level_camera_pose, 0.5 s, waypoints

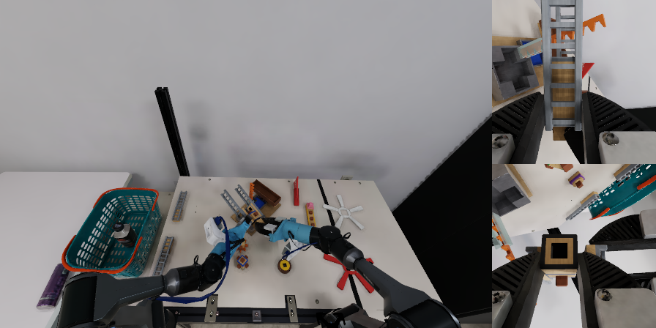R 75 682 365, -77 45 45, -63 -45 -63, 31. L 18 664 361, 41 37 84, 50 -86 13, 31. Camera 853, 2 71 70, 100 -3 0
R519671341423545545437455437031 L504666340541537584550414513031

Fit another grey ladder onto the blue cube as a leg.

R518670340421544543439454435000 L505666341541537583549414514000
